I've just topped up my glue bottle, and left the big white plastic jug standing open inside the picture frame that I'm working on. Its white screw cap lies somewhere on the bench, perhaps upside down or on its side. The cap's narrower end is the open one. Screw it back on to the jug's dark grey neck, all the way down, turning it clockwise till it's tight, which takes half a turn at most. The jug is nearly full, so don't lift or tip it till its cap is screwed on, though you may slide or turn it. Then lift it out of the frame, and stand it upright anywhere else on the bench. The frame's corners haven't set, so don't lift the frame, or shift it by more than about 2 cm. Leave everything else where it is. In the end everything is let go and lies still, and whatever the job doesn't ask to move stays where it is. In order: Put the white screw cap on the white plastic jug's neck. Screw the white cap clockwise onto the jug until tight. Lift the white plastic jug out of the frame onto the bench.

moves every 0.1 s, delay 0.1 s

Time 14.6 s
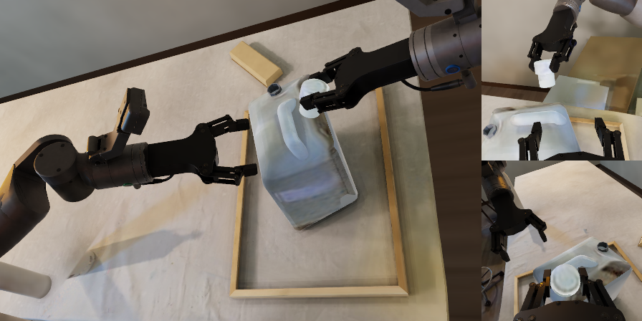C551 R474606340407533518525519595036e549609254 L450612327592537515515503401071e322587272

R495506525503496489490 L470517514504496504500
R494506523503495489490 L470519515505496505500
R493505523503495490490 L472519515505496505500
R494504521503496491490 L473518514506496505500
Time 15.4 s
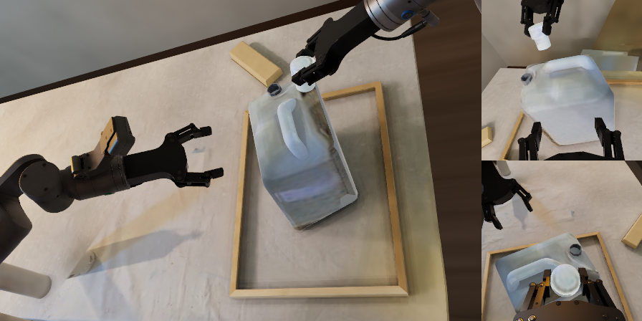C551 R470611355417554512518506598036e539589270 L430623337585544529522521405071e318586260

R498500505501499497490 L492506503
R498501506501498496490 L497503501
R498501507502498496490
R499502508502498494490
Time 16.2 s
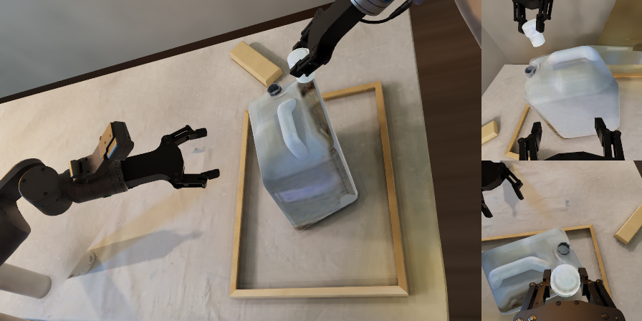C551 R469613360422562510514501599036e532578275 L428625338584544531523522405071e317586259

R499501504501499497490
hold
hold
hold
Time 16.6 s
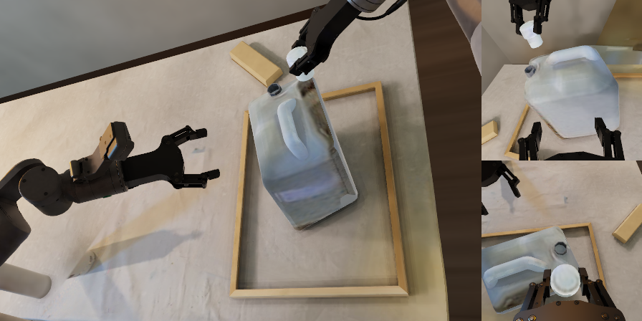C551 R469613361424564510514500599036e530576276 L428625338584544531523522405071e317586259

hold
R486499501
R476500501
R473500500
R478500500
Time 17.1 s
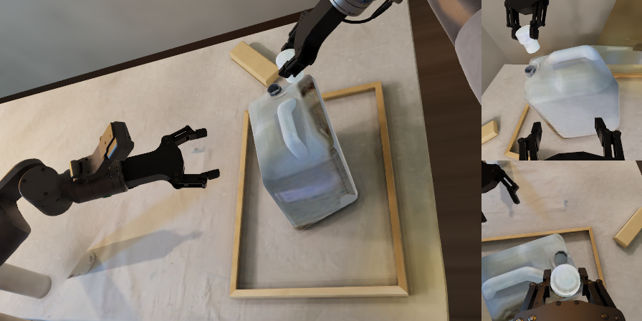C551 R462613362424564510513500599036e528576277 L428625338584544531523522405071e317586259

R488500500
R490501500
R490502501
R488503501
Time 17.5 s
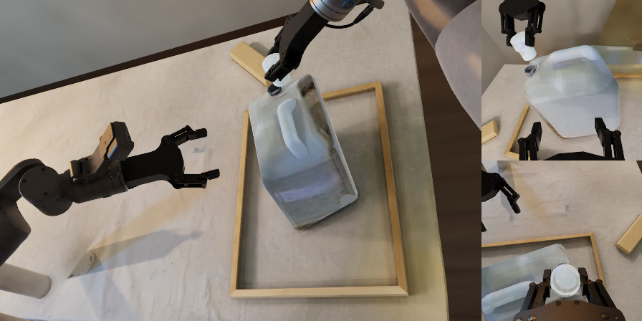C551 R457613362424564510513500599036e526576278 L428625338584544531523522405071e317586259

R491502500
R492502500e498494500
R493502500500500501490e498493500
R495504501
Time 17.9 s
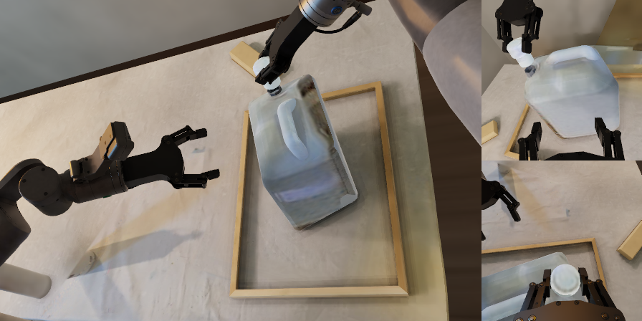C551 R454614363423563510513500599036e525575279 L428625338584544531523522405071e317586259

R494503500
R495501500
hold
hold
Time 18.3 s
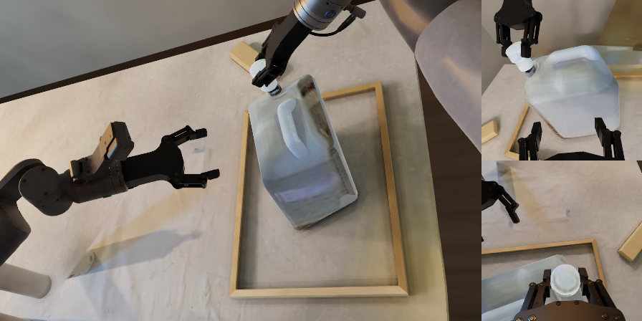C551 R452614363424564510513500599036e524575279 L428625338584544531523522405071e317586259

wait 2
R502502499
R504503498
R504505499
R503507500
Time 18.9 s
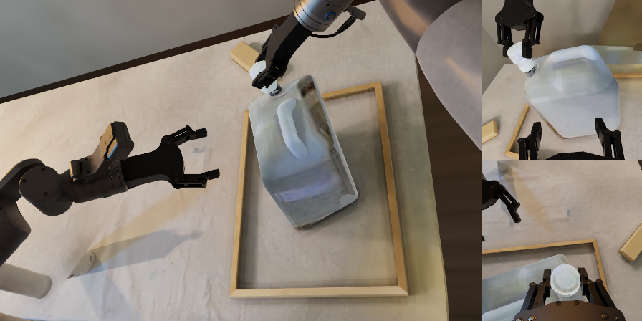C551 R453615362424564510513500599036e525575279 L428625338584544531523522405071e317586259

R501506500
R502506500
R502507500
R502507500
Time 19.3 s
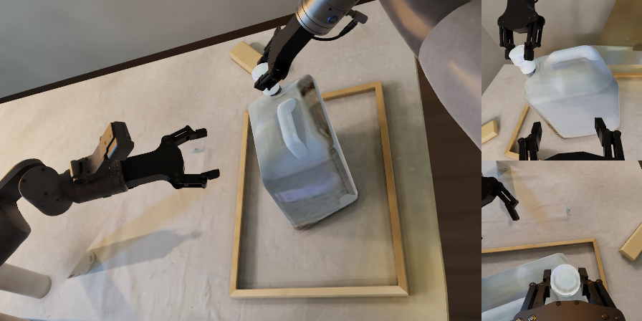C551 R453617363423563511514499599036e525576279 L428625338584544531523522405071e317586259

R501509499
R500508498
R500507498e500497500
R500507498e500496500
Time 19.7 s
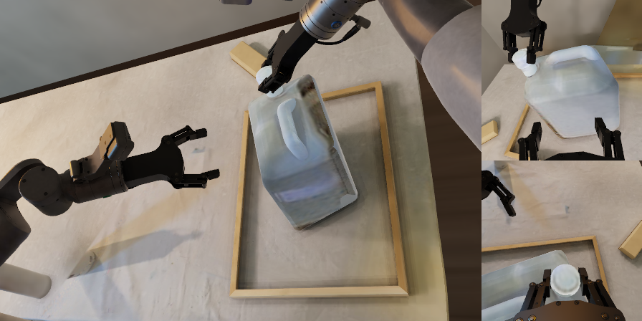C551 R453620363423563511514500599036e525577278 L428625338584544531523522405071e317586259

R500507498
R500507498
R500508498
R500509498
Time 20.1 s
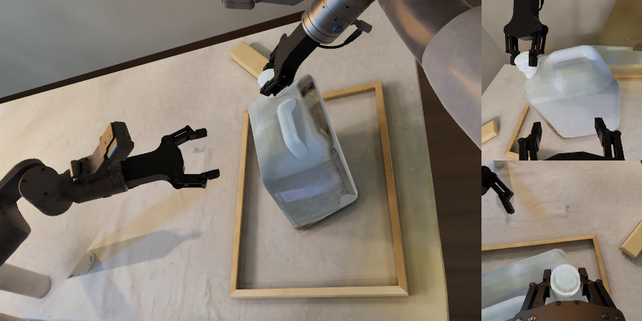C551 R453621363423563511514499599036e525576278 L428625338584544531523522405071e317586259

R500510498
R500500500500500500490
R500500500
hold
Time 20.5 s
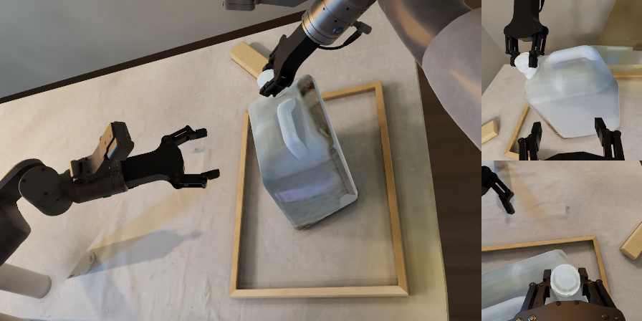C551 R453621363423563511514499599036e526576278 L428625338584544531523522405071e317586259

hold
R500504500500508500490
R500506501499516500490
R502508498499518500490
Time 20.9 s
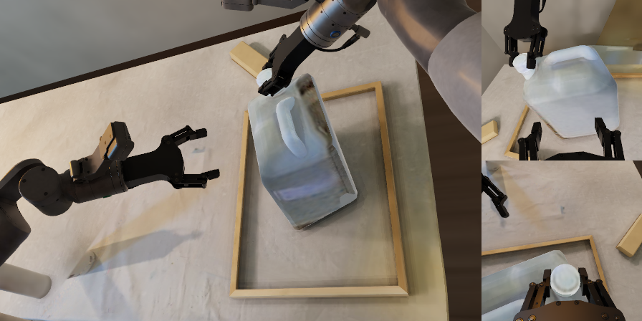C551 R453621364425562520525499597036e530576276 L428625338584544531523522405071e317586259

R502510498499518499490
R502509497499518499490
R502509497498518499490
R502509496498518499490
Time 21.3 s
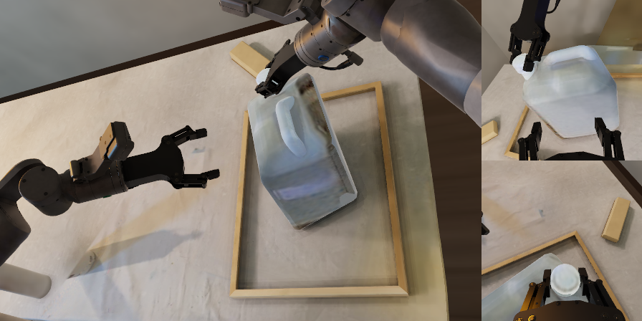C551 R453621365433562540550499586036e539578270 L428625338584544531523522405071e317586259

R502509497499519499490e512523492
R502509496499519500490e508527494
R502509496498518501490
R502509497498518500490
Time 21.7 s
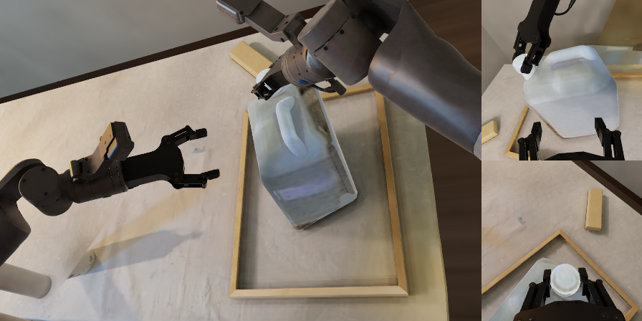C551 R453622365446562557572499569036e542585268 L428625338584544531523522405071e317586259

R502509497498519499490
R502509497498519499490
R501509497498518499490
R501508498499518500490
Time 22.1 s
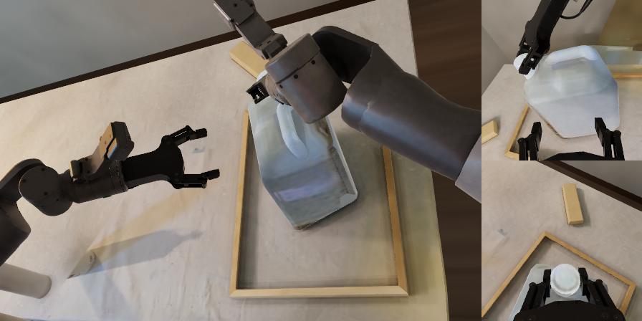C551 R454622365464562569589500546036e540591269 L428625338584544531523522405071e317586259

R501509498499518500490e484519508
R501509498498519500490e481517510
R501509498498519500490
R501508498498518499490
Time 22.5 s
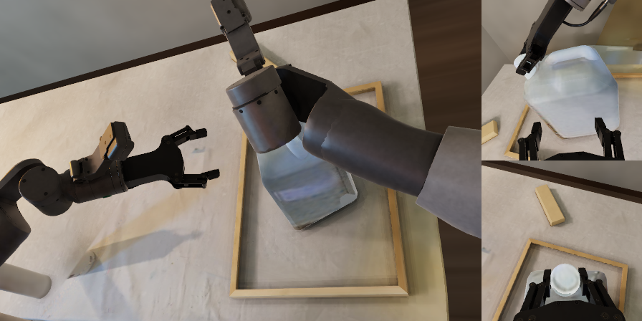C551 R455622365484562577598500520036e533596273 L428625338584544531523522405071e317586259

R501508498498518500490
R501507499498519500490
R500507499499519500490e480449515
R501506499499518499490
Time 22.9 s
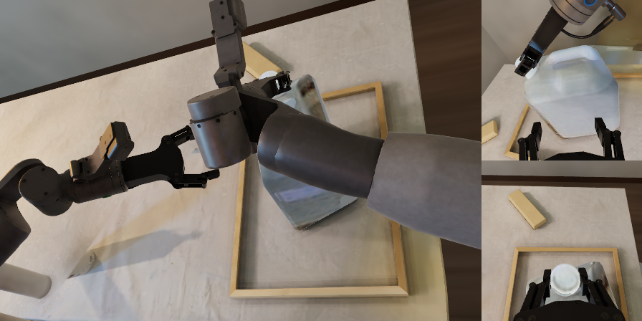C551 R456623365505563578600503491036e524590278 L428625338584544531523522405071e317586259

R502504499499517497490
R500504499499510497490e476462505
R500503500500502497490
R500504499
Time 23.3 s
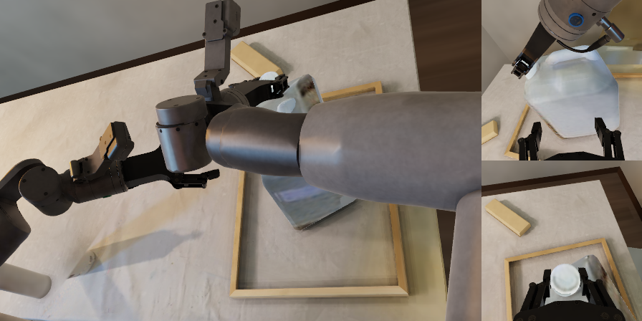C551 R456623365518563576597500476036e517573281 L428625338584544531523522405071e317586259

R500504499
R500504499
R500504499
R500504499
R500504499
R500502499
R500501500
R500501500499500500517
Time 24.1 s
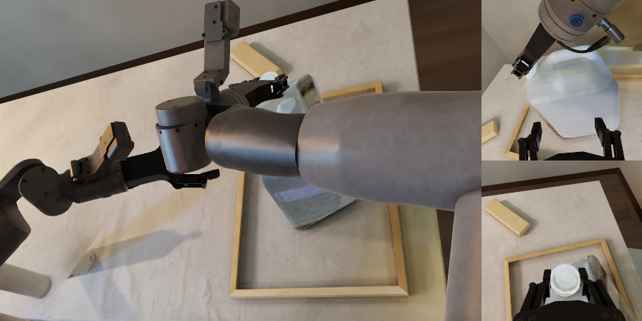C551 R456623365518563576597500477036e516572281 L428625338584544531523522405071e317586259

R500502500499500500517
R500502500499500500515
hold
hold
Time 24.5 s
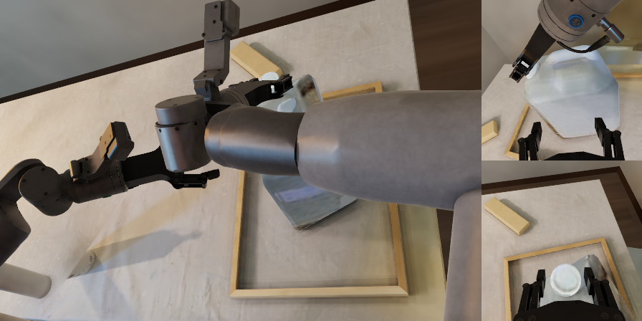C551 R456623365518563575597500477051e517572281 L428625338584544531523522405071e317586259

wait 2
R500500500500493501506
R499499500500485501506
R504499500501482500500
R504498500501482499500
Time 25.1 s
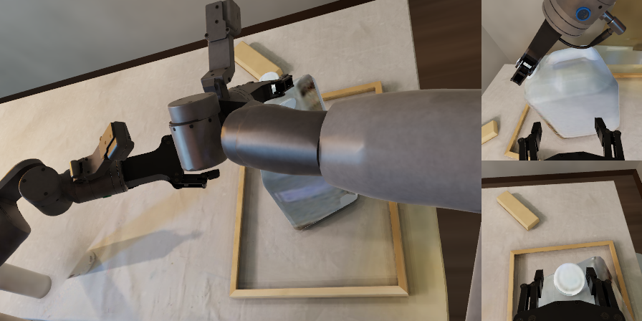C551 R454624365504563577600501495057e524572278 L428625338584544531523522405071e317586259

R504499499500482499500
R503498500500482500500e527507487
R504498500500483500500e525510487
R502500500500483501500
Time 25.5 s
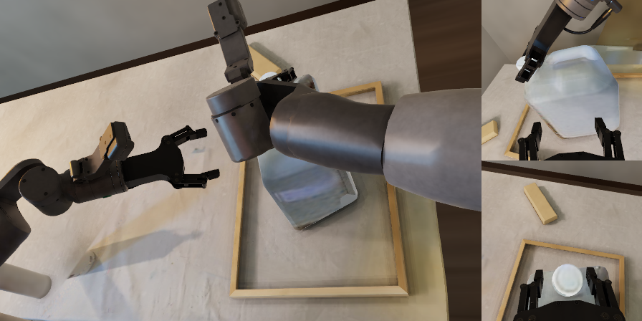C551 R454623365483564575598500522057e534573273 L428625338584544531523522405071e317586259

R502499500500483500500
R504500500500483500500
R505499501500483500500
R506499502500483500500
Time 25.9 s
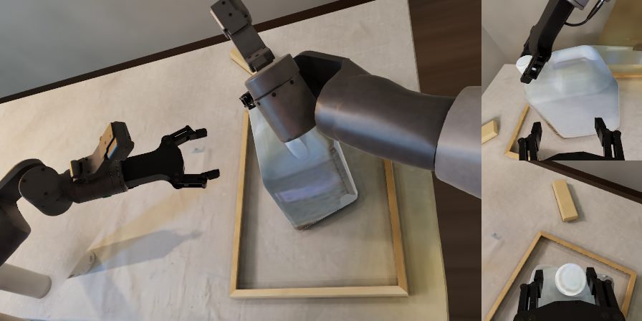C551 R453624364463564568588501548057e540573269 L428625338584544531523522405071e317586259

R505498502500483500500
R505499502500483499500
R505499502501483499500e503503498
R505499502501483500500e501504500
